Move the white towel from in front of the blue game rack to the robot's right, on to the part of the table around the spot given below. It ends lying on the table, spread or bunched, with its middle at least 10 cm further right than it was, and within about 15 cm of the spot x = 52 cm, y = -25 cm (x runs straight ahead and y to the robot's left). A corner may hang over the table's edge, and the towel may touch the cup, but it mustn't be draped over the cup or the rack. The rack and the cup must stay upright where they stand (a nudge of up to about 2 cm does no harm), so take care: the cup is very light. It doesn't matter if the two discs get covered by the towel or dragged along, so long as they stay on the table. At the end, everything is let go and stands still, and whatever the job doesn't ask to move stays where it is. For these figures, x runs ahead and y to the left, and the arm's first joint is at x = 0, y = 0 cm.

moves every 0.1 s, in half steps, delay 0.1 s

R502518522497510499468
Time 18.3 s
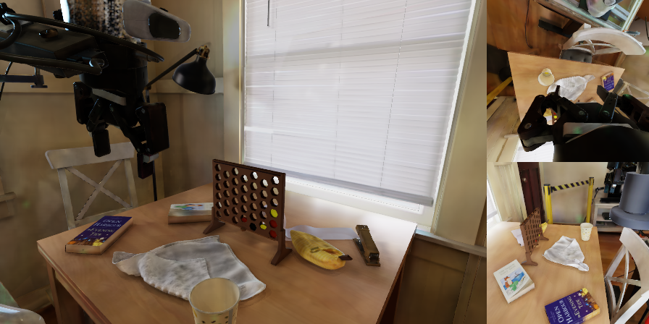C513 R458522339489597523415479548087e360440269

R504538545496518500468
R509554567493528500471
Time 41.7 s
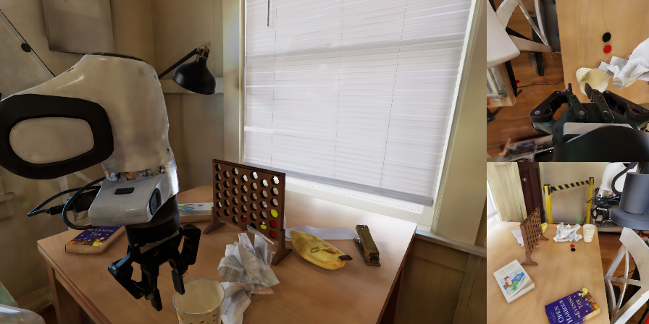C513 R472573335508599507570489570037e387431295

R511506503
R507506503
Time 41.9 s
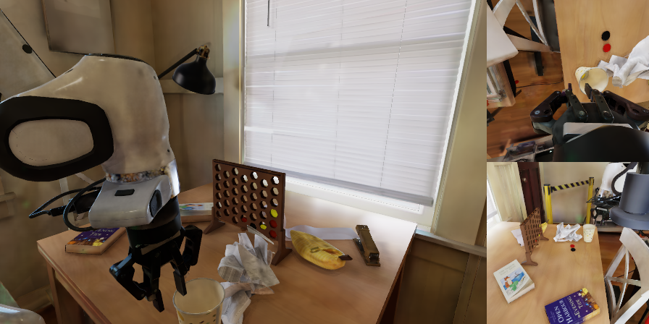C513 R473573335509599507571488570037e388431295

R505504504
R504500502
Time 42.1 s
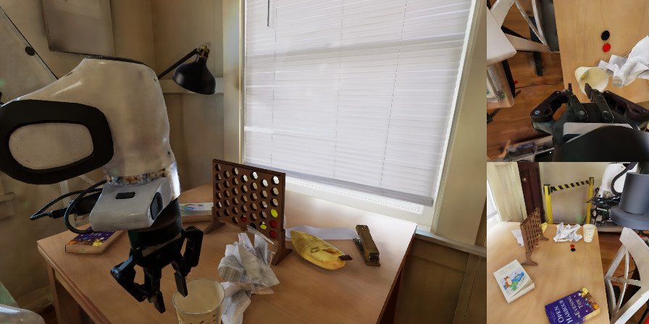C513 R473574335509599508571488570037e388431296

R504498502
R504496500
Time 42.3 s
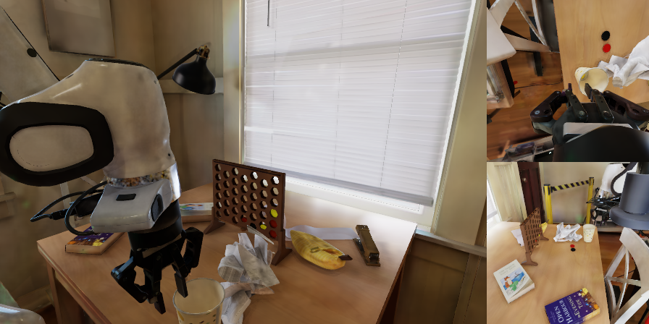C513 R473574335509599508570488570037e389431296

R504496500
hold
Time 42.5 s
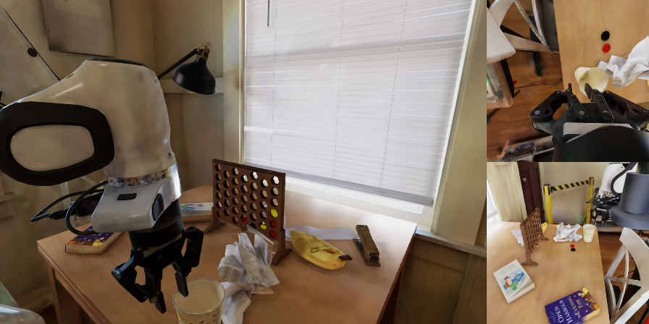C513 R473574336509599508570488570037e389431296

hold
hold
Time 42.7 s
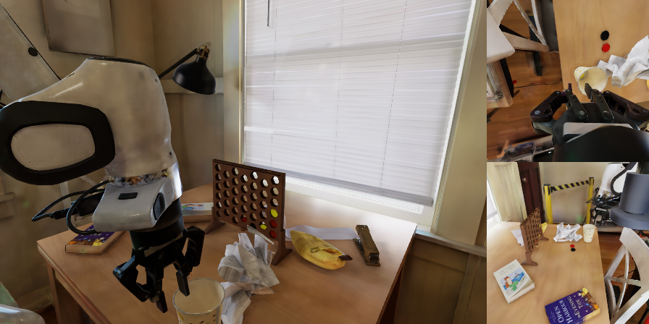C513 R474574336510599508570487570037e389431296

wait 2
R497516507499500503500
R499528513
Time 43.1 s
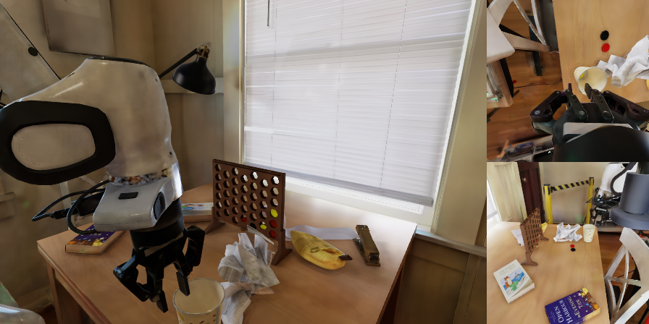C513 R474574336510599508570487570037e389431296

R499528513
R505532511
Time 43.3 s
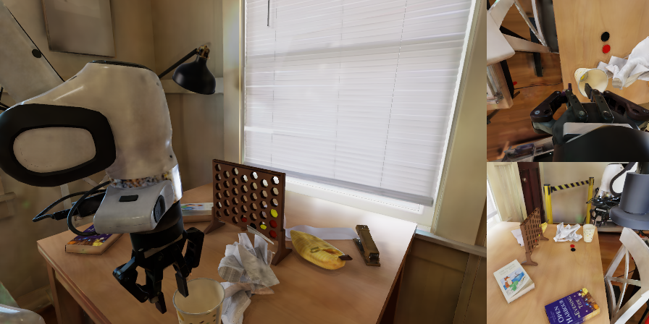C513 R473575336508599508570488570037e390431297

R509532506
R509530504
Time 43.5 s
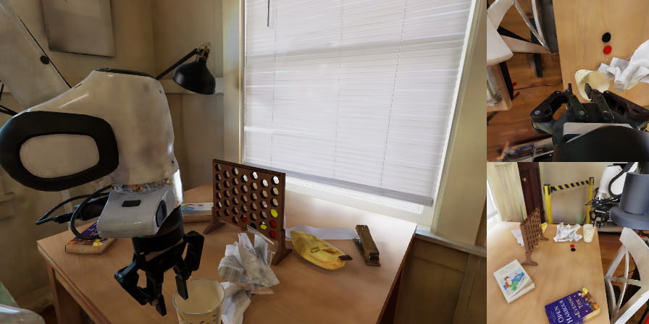C513 R473577337507599508570489570037e392432299

R508526502
R508524502
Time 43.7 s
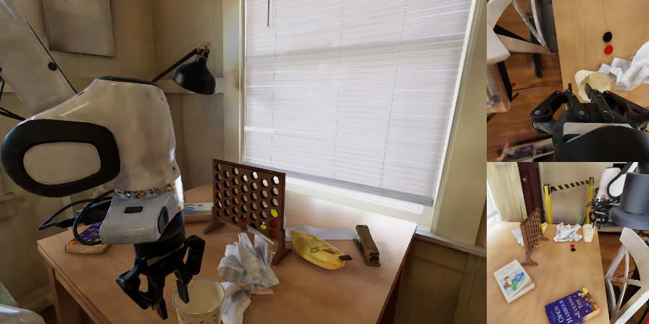C513 R473579338507599508570489570037e394432301

R508522502
R508520502
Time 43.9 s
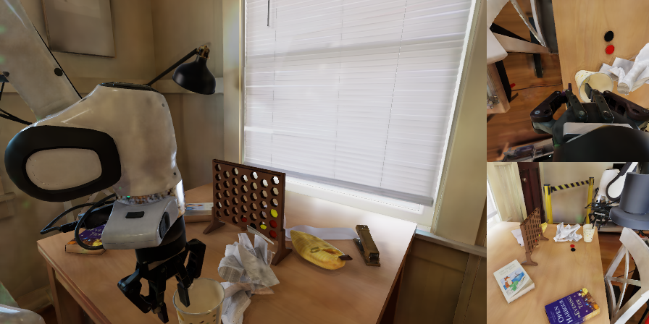C513 R473581338507599508570489570037e396432303

R507518500
R506514501
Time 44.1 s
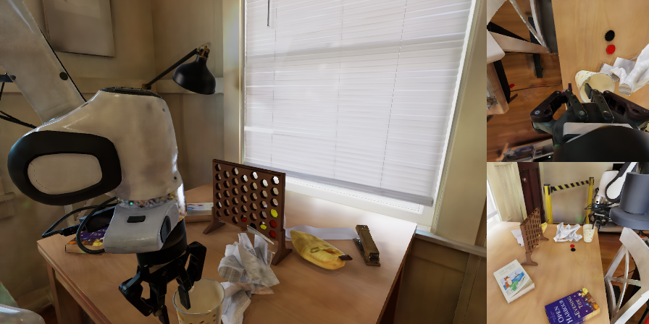C513 R473582338507599508570489570037e397433305

R506510501502500499463
R506506501502500499463
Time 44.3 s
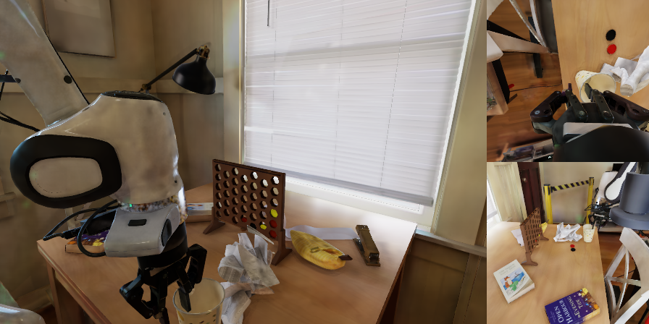C513 R473583338507599508570489570036e398433306

R506502501501500497466
R504500500499500498475
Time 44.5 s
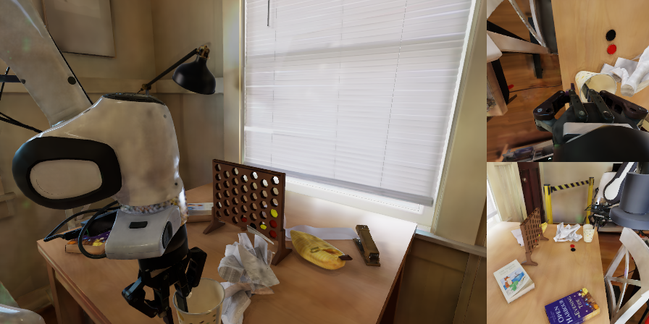C513 R474584338507599509571489570020e398433306

R503500501499500498485
R500502500499500498493
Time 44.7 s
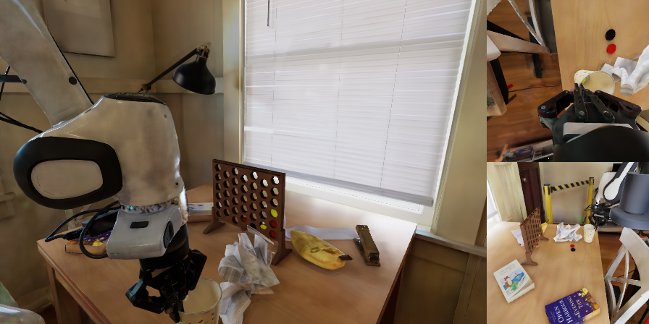C513 R474583338507599509570489570006e398433306

R499502498499500498494
R499502498499500498494
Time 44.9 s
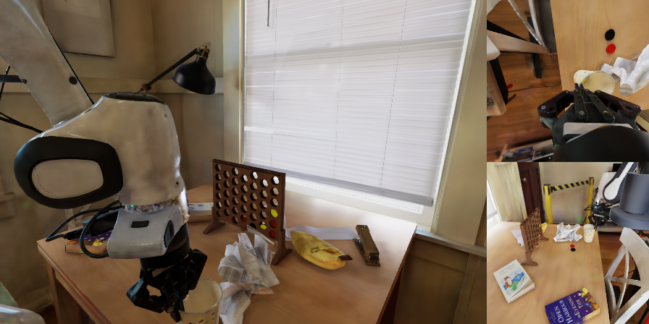C513 R474583338507599509570489570006e398433306

R498502497
R498502497
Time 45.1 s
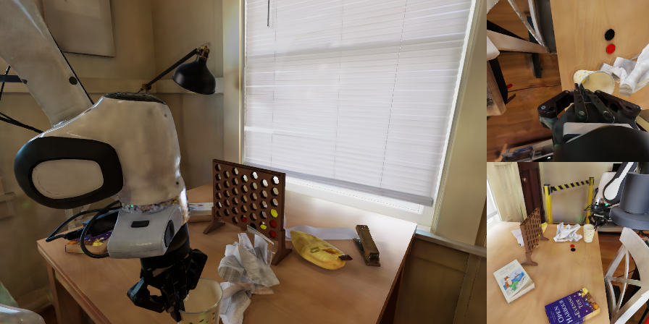C513 R474583338508599509570488570006e398433307

R496502498
R496502498
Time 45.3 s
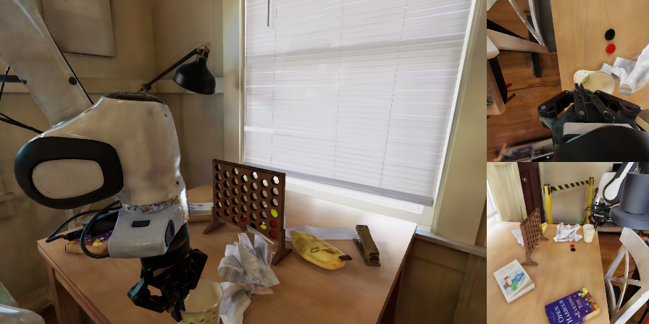C513 R475583338508599508570488571006e398433307

R496502498
R496502498
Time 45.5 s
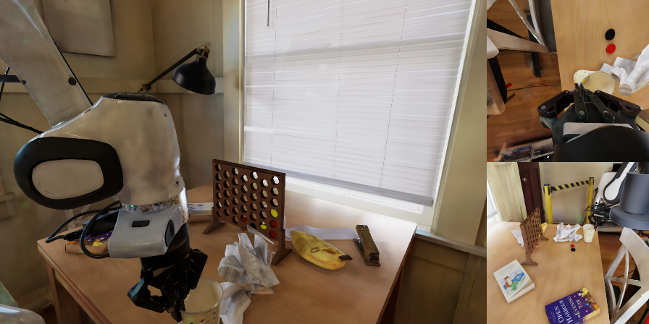C513 R475583338508599508570488571006e398433307

R496502498
R496502498
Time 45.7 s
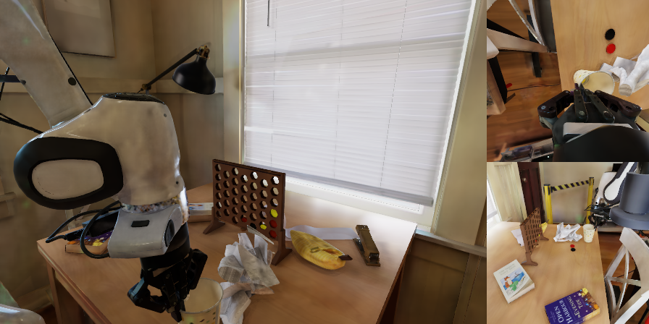C513 R475583338508599508570488571006e398433307

R496502498
R496502498
R496502498
R496502498
R496502498
R496498498
R498494497
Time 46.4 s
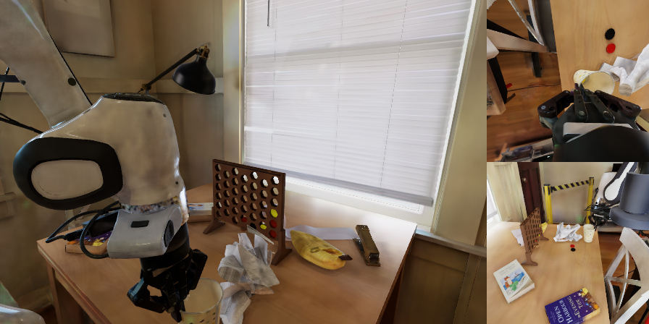C513 R475583338508599508570488570006e398433307

R505492492
R511490488
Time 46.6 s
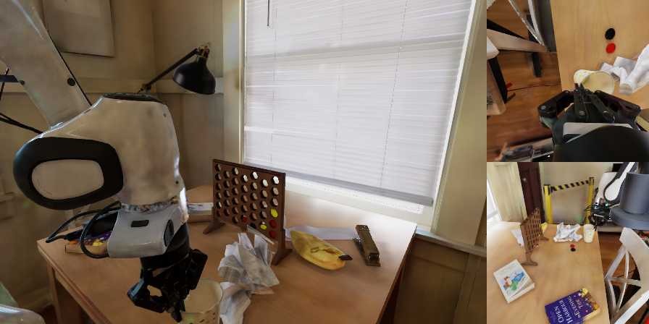C513 R475583338509599508570488571006e398433306

R518490484
R522490486
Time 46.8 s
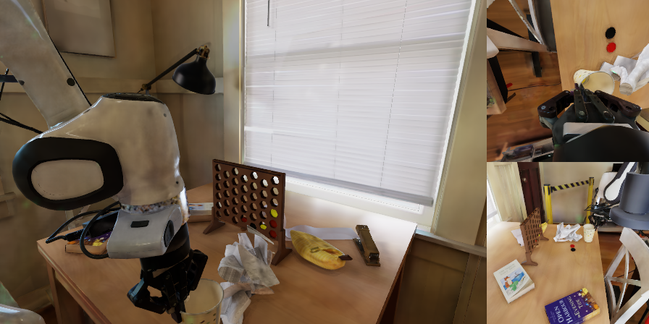C513 R475583337509599508570488570006e398433306

R527490490
R523490495
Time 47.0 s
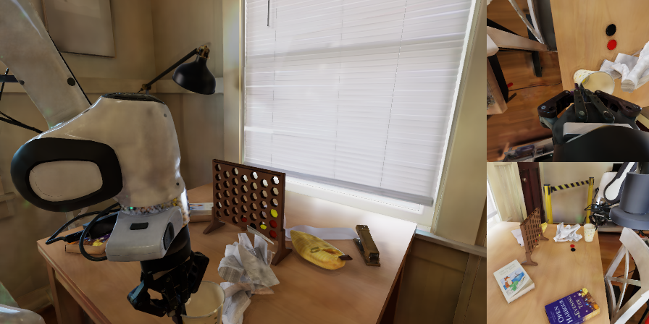C513 R476583336509599508571488569006e399433306

R525494499
R525496499
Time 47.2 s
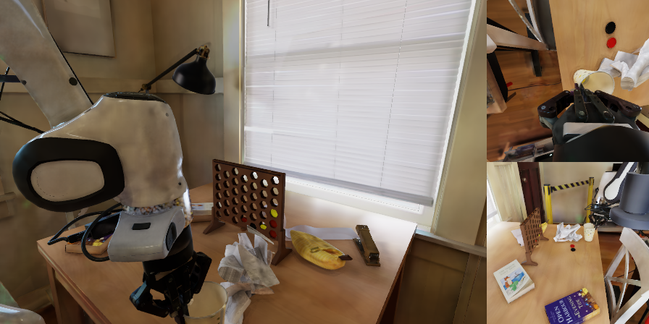C513 R477583336509599508572488569006e399433306

R523496500
R520498502
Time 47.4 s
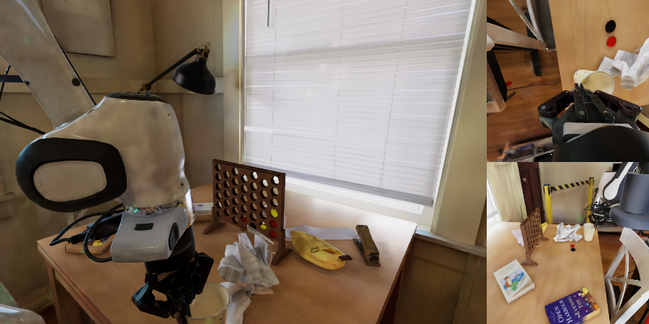C513 R478583335509599507571488569006e399433307

R515500502
R513502501
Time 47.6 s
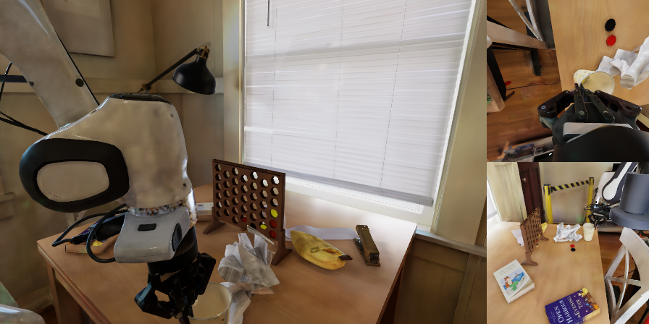C513 R479583335510599507571488569006e400434307

R511502503
R511502503
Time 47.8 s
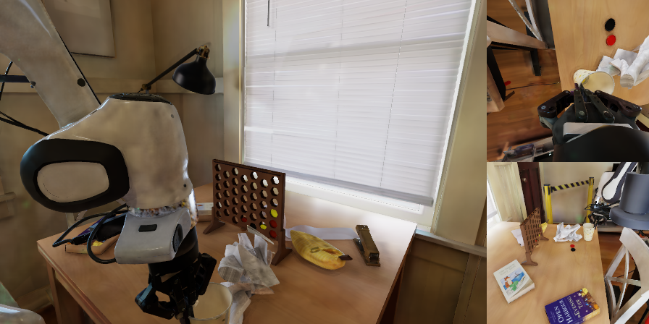C513 R479583335510599508571488569006e400434308

R511502503
R511502503
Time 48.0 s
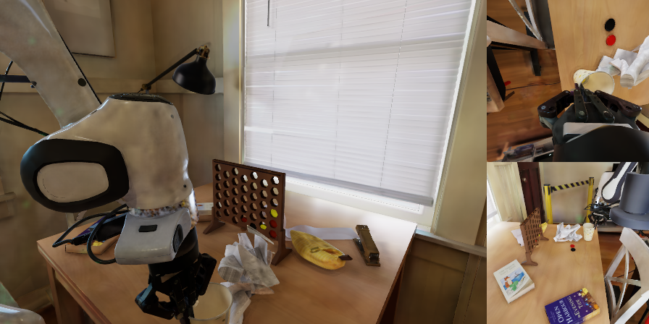C513 R479583335509599508571488569006e400434308

R509502504
R509502504
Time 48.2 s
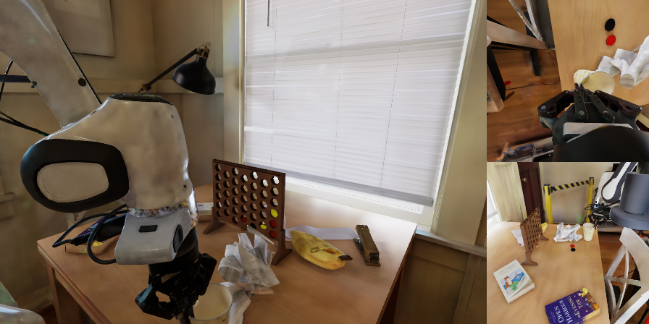C513 R479583335510599508571488569006e400434308

R509502504
R509502504
R509502504
R513498506
R514494508
R517494513
R520492516
R517492515
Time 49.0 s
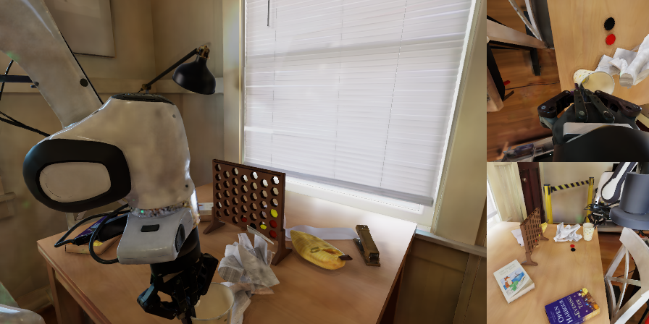C513 R480583335510599508571488569006e401434308

R514494519501496506494
R512498519503496505494
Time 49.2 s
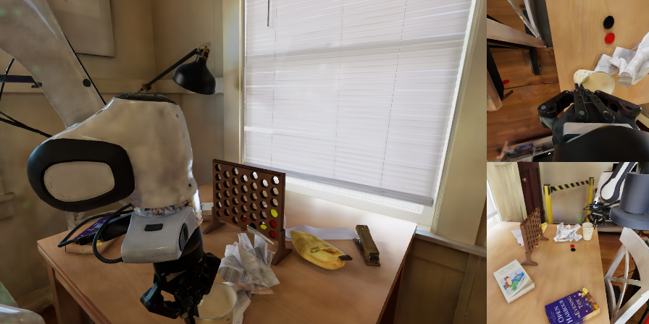C513 R481583335510599507571488569006e401434309

R509500518503498505494
R506502517503496505494
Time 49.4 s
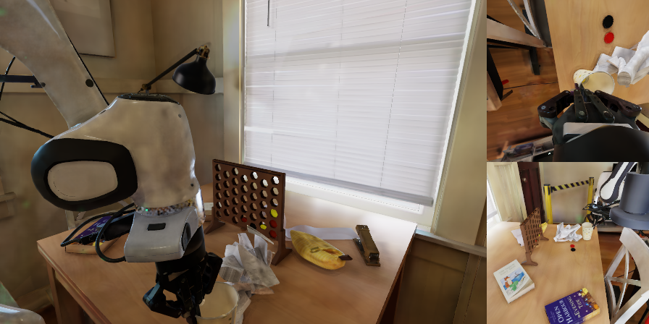C513 R481583336510599507571488569006e401434309

R505502516501496506494
R504502514501496506494
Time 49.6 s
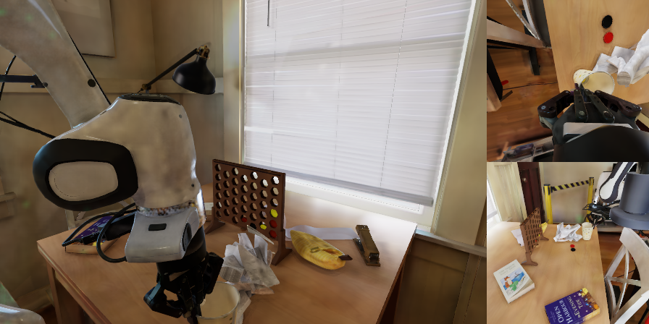C513 R482583336510599508572487569006e402434309

R504502514501496506494
R504502514501496506494
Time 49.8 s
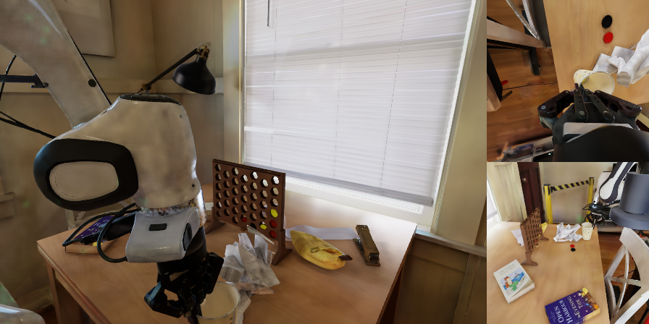C513 R482583336510599508572487569006e402434309

R504502514501496506494
R502502515500496504494
R502502515500496504494
R502502515500496504494
R502502515500496504529
R502502515500496504529
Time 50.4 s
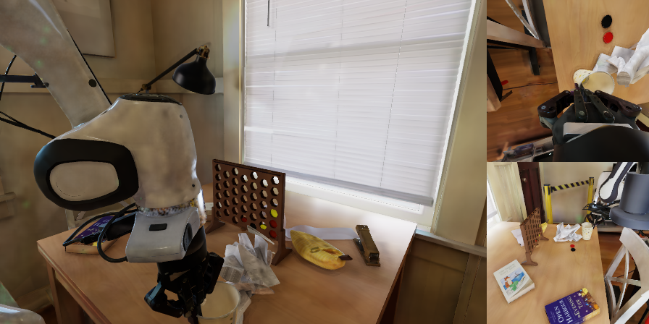C513 R482584336510599508572487569006e402434310

R502502515500496504528
R505498511503496505518
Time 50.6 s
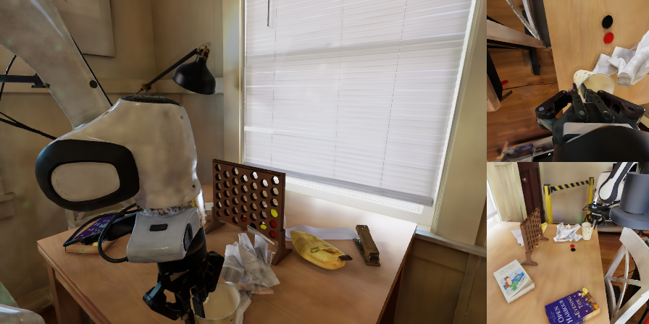C513 R482584336510599507571488569021e402435310

R504494507502498503510
R504494502
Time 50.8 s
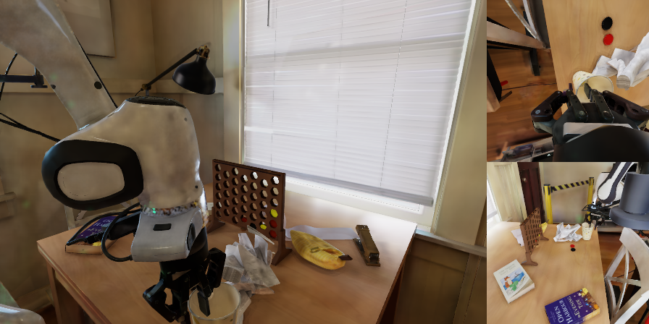C513 R482585338509599507571489570034e403435311

R501494497
R498496497
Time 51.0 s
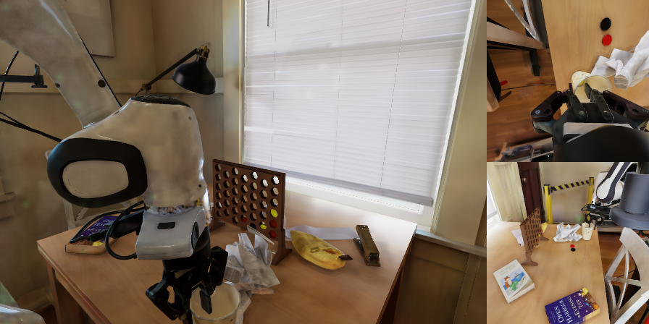C513 R482584338508599508571489570035e403435312

R497496495
R497496495
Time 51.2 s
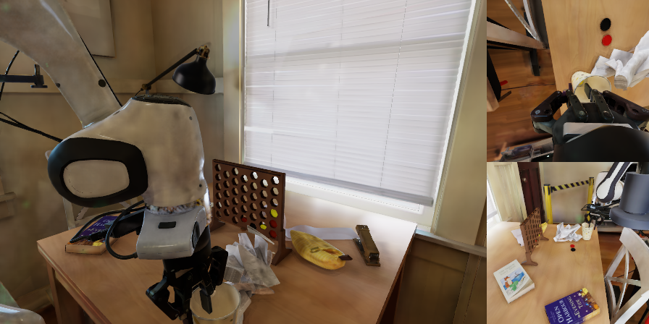C513 R482584338508599508571489570035e403435312

R498496497
R498496497
R496484498
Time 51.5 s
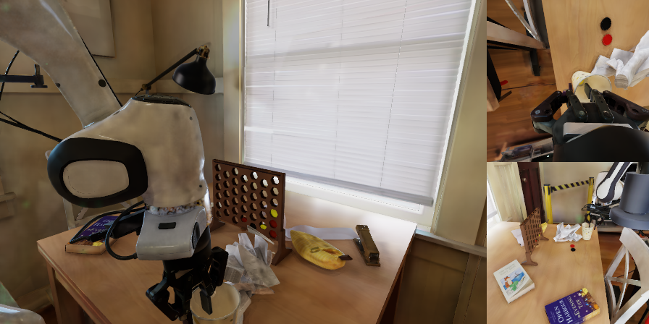C513 R482584338508599508571489570035e403435311

R494472499
R492444495
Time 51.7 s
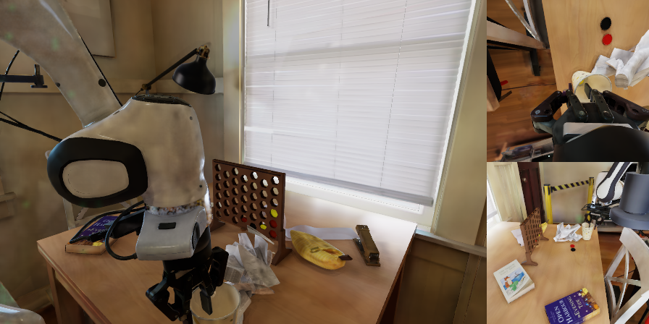C513 R482584338508599508571489570035e403435311

R490418492
R487390491502502499540
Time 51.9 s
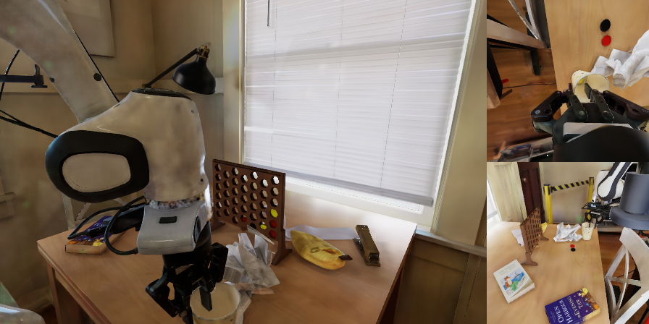C513 R482581337507599507569490571035e401434308

R485368491503504498540
R482364490503504498540
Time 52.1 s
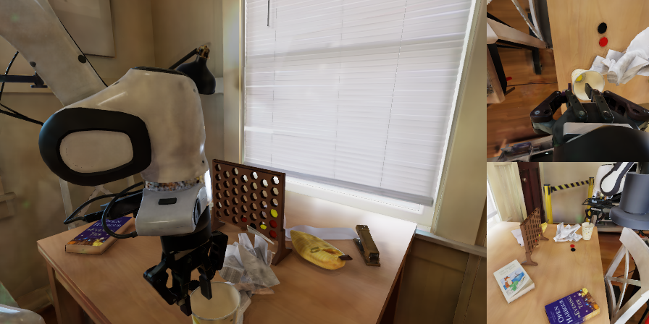C513 R482574337507600507569490572042e395432302

R482368490503506498540
R485408495501506497532
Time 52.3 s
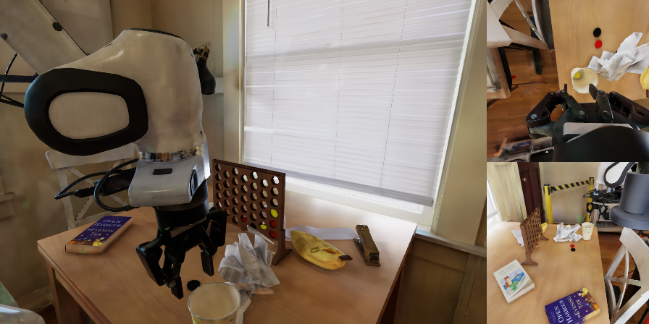C513 R481564336506599509569489572060e388432294

R489448497498506497523
R493482500496506498513
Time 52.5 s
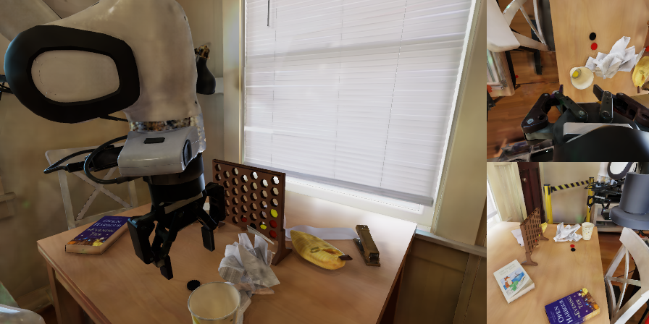C513 R481556335507599510569488571078e382432289

R496500500494504499505
R497508499494504499500
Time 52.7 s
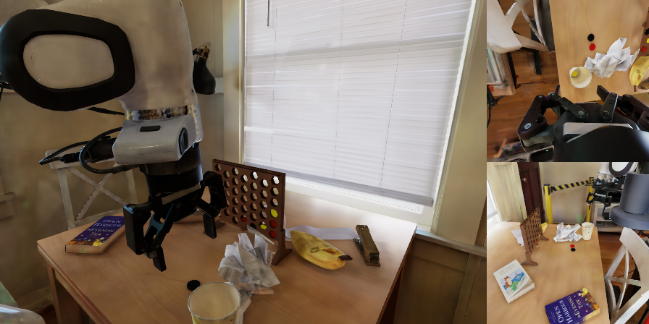C513 R480554335507599511569487571087e380432287

R499508498494504499500
R497508499497504499500
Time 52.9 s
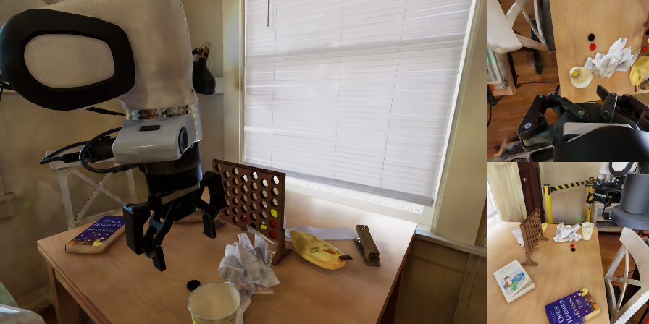C513 R480554335507599510569488571087e380432287

R500506500
R500504500
